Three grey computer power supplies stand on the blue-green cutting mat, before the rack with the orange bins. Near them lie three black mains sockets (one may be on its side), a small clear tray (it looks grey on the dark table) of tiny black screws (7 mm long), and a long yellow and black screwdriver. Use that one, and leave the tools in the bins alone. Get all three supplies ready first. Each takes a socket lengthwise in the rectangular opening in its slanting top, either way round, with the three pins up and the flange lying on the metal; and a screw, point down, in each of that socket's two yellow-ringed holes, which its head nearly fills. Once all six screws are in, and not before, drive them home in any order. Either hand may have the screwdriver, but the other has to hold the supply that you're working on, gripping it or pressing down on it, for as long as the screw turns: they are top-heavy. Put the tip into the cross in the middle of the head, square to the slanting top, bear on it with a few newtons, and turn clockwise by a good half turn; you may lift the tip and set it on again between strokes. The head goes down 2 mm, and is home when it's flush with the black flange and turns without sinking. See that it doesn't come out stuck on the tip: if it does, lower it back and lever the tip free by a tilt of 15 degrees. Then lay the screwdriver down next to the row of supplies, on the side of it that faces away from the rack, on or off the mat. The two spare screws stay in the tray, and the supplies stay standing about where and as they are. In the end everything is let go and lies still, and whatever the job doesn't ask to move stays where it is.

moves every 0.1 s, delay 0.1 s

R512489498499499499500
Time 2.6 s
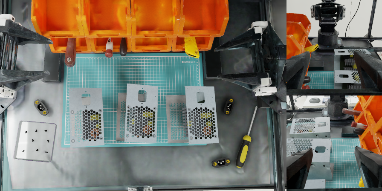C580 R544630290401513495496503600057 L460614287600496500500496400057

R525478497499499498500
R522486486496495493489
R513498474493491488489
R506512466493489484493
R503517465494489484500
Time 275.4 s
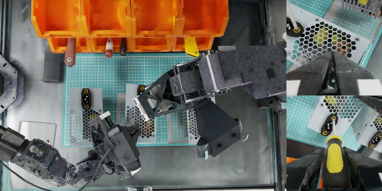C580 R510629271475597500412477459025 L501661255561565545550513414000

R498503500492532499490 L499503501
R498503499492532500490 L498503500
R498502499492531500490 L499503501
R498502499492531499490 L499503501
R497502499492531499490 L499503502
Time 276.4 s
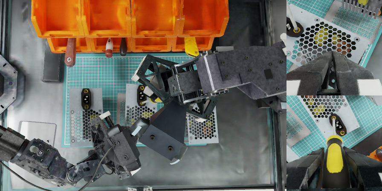C580 R511630272474597501421479558025 L501661255561565545550513415000

R497503500492532500490 L499503501
R497503500492532499490 L499503501
R497503500492532499490 L499503501
R497502501492532500490 L499503501
R498503501492531500490 L499503501
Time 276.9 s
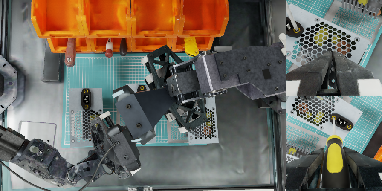C580 R512630272475597501461489591025 L501661255561565545550513415000

R498503500492531500490 L498503501
R498503501492532499490 L499503501
R498503501492532499490 L499503501
R498502501492532500490 L499503501
R498503501492532500490 L499503501
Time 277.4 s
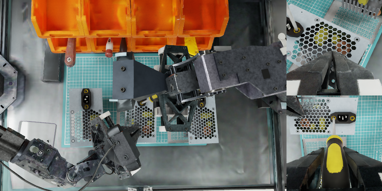C580 R512630272475597501510501600025 L501661255561565545550513415000

R498503502492532500490 L499503501
R499503501492532500490 L498503500
R498502501492531500490 L498504501
R499503501492531500490 L499503501
R499503501492532500490 L499503502
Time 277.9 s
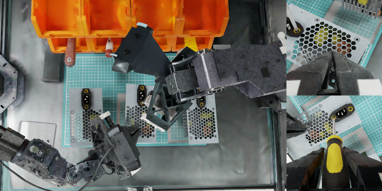C580 R513630271475597501557514581025 L501661255561565545550513415000

R499503501492532500490 L499504501
R499503501492531500490 L498503501
R499503501492531500490 L499503501
R499502501492531500490 L499503501
R500502500492531500490 L499503501
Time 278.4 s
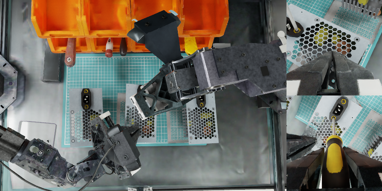C580 R512630271475597501586522546025 L501661255561565545550513415000

R500503501492532500490 L498504501
R500502500492532500490 L499503501
R500502500492531500490 L499503501
R499502500492531500490 L499503501
R500502500495520500490 L499503501
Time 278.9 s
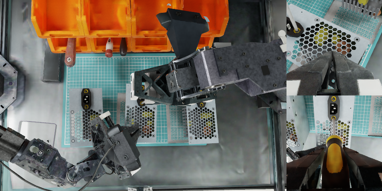C580 R512630270475597500596525490025 L501661255561565545550513415000

R500503500498508500490 L499503501
R500503501 L499503501
R500503500 L499503501
R499502500 L499502501
R499503500 L499503501
